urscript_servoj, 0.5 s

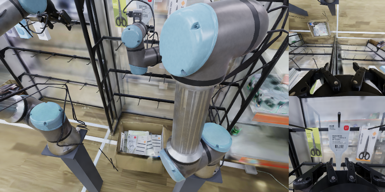R joints 126 -82 118 -198 -123 -170, 510 17 1121, 97 1 -25, 2 -100 0, 49. L joints 73 -127 113 -103 -81 -16, 370 395 1145, 48 1 -88, -1 100 1, 87. Camera -346 -122 1453, 71 11 -70, 15 -99 0
servoj([2.1929, -1.4388, 2.0618, -3.4616, -2.1528, -2.9750]) # right
rq_move(113) # right
servoj([1.2700, -2.2147, 1.9653, -1.7928, -1.4180, -0.2706]) # left
rq_move(2) # left

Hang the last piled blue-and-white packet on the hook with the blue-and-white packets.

servoj([2.4023, -1.5608, 2.3137, -3.3071, -2.2963, -2.7443]) # right
rq_move(115) # right
rq_move(1) # left
